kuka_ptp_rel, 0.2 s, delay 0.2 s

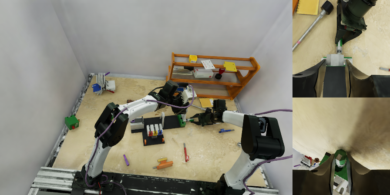R joints 1 109 58 -16 -21 77, 392 -225 16, 38 35 -86, -87 -16 -46, 21. L joints -43 124 100 -11 31 20, 381 -138 145, 18 -85 -50, -98 -21 0, 34. Camera -83 53 819, 62 4 -79, 8 -100 2

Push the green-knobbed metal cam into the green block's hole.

R: PTP_REL {A1 0.11, A2 0.09, A3 -0.02, A4 0.00, A5 -0.24, A6 -0.29}
R: GRIP(4.6)
L: GRIP(16.2)
